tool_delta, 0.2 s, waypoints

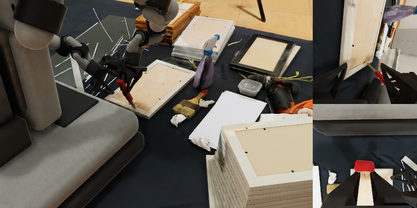R -111 700 1046, -23 91 -36, -83 1 56, 24. L -158 770 1178, 80 56 -20, 54 -83 -15, 88. Camera 830, 0 59 81, 100 0 0

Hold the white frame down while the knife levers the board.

R497501504500499500476 L496490502502501498501
